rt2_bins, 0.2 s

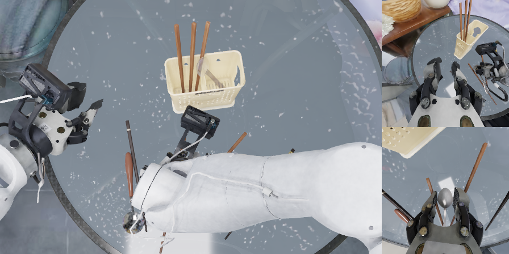R 354 37 13, 41 -13 -90, -32 -95 0, 39. L 409 224 215, 75 -48 -46, -54 -84 0, 23. Camera 212 30 943, 22 2 -97, 10 -100 0

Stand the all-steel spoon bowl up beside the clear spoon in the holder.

0 127 128 128 128 128 128 170 128 128 128 128 128 128 204
